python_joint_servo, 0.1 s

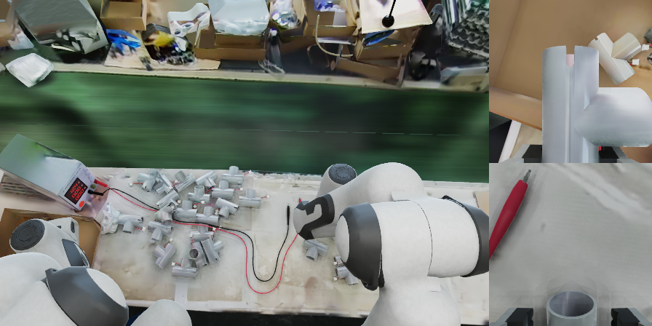R joints 4 21 -2 -149 -5 166 21, 409 -223 30, -7 -4 -100, 50 -87 0, 51. L joints 53 -8 -3 -168 10 161 -18, 217 492 130, -3 7 -100, 97 25 -1, 32. Camera 57 17 1114, 44 2 -90, 3 -100 -1
right.servo_j([0.062, 0.361, -0.043, -2.607, -0.083, 2.901, 0.365])
right.gripper.move(0.051)
left.servo_j([0.930, -0.147, -0.047, -2.930, 0.168, 2.809, -0.317])
left.gripper.move(0.032)

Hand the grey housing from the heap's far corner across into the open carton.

right.servo_j([0.062, 0.392, -0.044, -2.598, -0.083, 2.925, 0.367])
right.gripper.move(0.052)
left.servo_j([0.916, -0.027, 0.039, -2.889, 0.071, 2.882, -0.008])
left.gripper.move(0.027)
